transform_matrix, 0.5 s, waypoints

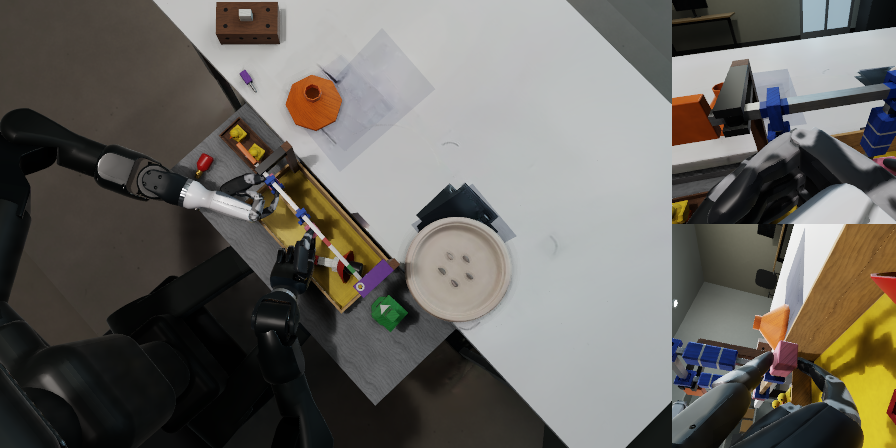R 453 41 37, 78 62 -7, 10 -25 -96, 19, tips -10 88 178, -15 129 188, -23 87 125, -40 84 125, -57 84 116. L 450 151 92, 94 -1 -34, -5 -99 -9, 16, tips 21 100 169, 22 143 173, 26 104 118, 46 107 114, 62 108 107. Camera 437 -63 1102, 6 8 -100, 80 -61 0
right matrix: 0.613 0.102 0.784 0.453 -0.748 -0.246 0.616 0.041 0.256 -0.964 -0.074 0.037; gripper: 0.019; thumb: -0.010 0.088 0.178; index: -0.015 0.129 0.188; middle: -0.023 0.087 0.125; ring: -0.040 0.084 0.125; little: -0.057 0.084 0.116
left matrix: 0.338 -0.046 0.940 0.450 -0.102 -0.995 -0.012 0.151 0.936 -0.092 -0.341 0.092; gripper: 0.016; thumb: 0.021 0.100 0.169; index: 0.022 0.143 0.173; middle: 0.026 0.104 0.118; ring: 0.046 0.107 0.114; little: 0.062 0.108 0.107

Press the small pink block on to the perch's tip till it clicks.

right matrix: 0.611 0.115 0.783 0.447 -0.748 -0.242 0.618 0.029 0.261 -0.963 -0.062 0.037; gripper: 0.036; thumb: -0.012 0.084 0.178; index: -0.016 0.134 0.188
left matrix: 0.333 -0.040 0.942 0.449 -0.110 -0.994 -0.004 0.151 0.936 -0.102 -0.335 0.091; gripper: 0.017; thumb: 0.021 0.099 0.169
